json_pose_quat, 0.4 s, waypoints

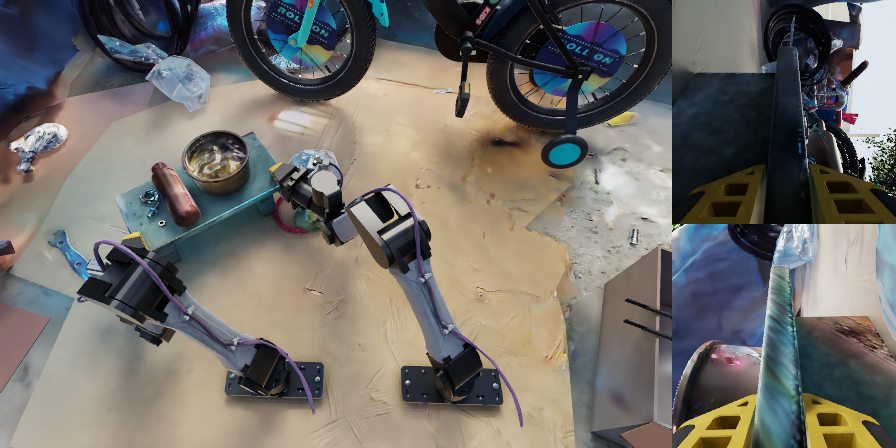R 472 223 100, 61 80 -1, -1 -1 -100, 18. L 271 512 100, 96 27 -1, 0 2 100, 19. Camera -157 36 890, 52 3 -85, 4 -100 -1
{"right": {"position": [0.472, 0.223, 0.100], "rotation": [0.667, -0.673, 0.227, -0.224], "gripper": 0.018}, "left": {"position": [0.271, 0.512, 0.100], "rotation": [0.431, 0.425, 0.569, 0.556], "gripper": 0.019}}

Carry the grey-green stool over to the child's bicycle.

{"right": {"position": [0.473, 0.223, 0.143], "rotation": [0.667, -0.673, 0.230, -0.222], "gripper": 0.000}, "left": {"position": [0.271, 0.511, 0.144], "rotation": [0.438, 0.418, 0.567, 0.559], "gripper": 0.000}}
